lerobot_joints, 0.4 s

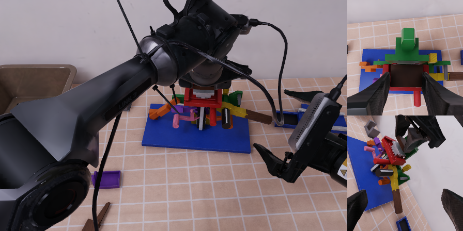R joints 14 86 -22 -21 -47 -40, 352 -155 161, 84 47 -27, 49 -46 75, 100. L joints -42 130 -127 19 65 -41, 457 -36 166, 53 -7 -85, -11 -99 1, 43. Camera 14 18 543, 68 2 -73, -1 -100 -3
{"right_j1.pos": 13.9, "right_j2.pos": 86.4, "right_j3.pos": -22.1, "right_j4.pos": -21.4, "right_j5.pos": -47.5, "right_j6.pos": -40.1, "right_grip.pos": 99, "left_j1.pos": -41.9, "left_j2.pos": 129.7, "left_j3.pos": -126.8, "left_j4.pos": 18.9, "left_j5.pos": 64.5, "left_j6.pos": -41.4, "left_grip.pos": 43}

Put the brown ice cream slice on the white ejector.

{"right_j1.pos": 13.9, "right_j2.pos": 86.4, "right_j3.pos": -22.1, "right_j4.pos": -21.4, "right_j5.pos": -47.5, "right_j6.pos": -40.1, "right_grip.pos": 100, "left_j1.pos": -41.5, "left_j2.pos": 132.5, "left_j3.pos": -131.0, "left_j4.pos": 17.9, "left_j5.pos": 67.3, "left_j6.pos": -40.4, "left_grip.pos": 40}
